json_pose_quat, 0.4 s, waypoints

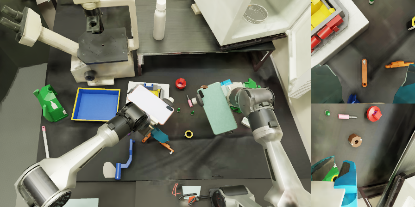R 353 -312 173, 56 -7 -83, 81 26 53, 18. L 292 -56 53, 25 -27 -93, -76 -65 -1, 22. Camera -2 10 846, 45 -10 -89, -12 -99 5
{"right": {"position": [0.353, -0.312, 0.173], "rotation": [0.252, 0.590, 0.752, 0.153], "gripper": 0.018}, "left": {"position": [0.292, -0.056, 0.053], "rotation": [0.071, 0.893, -0.410, 0.170], "gripper": 0.022}}

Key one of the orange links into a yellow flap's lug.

{"right": {"position": [0.354, -0.312, 0.170], "rotation": [0.252, 0.590, 0.752, 0.155], "gripper": 0.019}, "left": {"position": [0.291, -0.053, 0.047], "rotation": [0.065, 0.894, -0.413, 0.161]}}
